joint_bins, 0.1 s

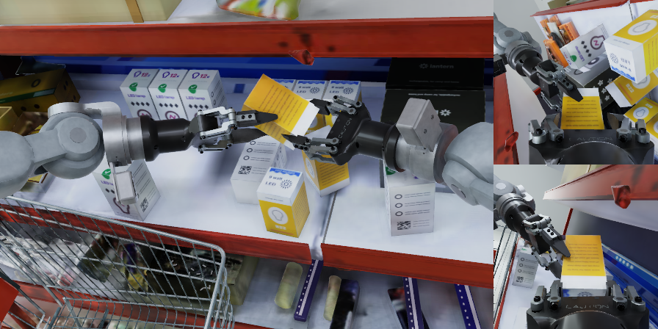R joints 11 38 -59 85 58 19 -24, 612 -27 189, 45 88 -12, 86 -40 31, 54. L joints -26 -39 74 -88 49 -17 -24, 597 8 192, 39 -90 -22, 45 39 -80, 72. Camera -3 -188 705, 68 28 -68, 20 -96 -20

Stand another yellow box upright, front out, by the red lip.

128 128 128 128 128 128 128 127 127 134 129 125 130 125 125 185
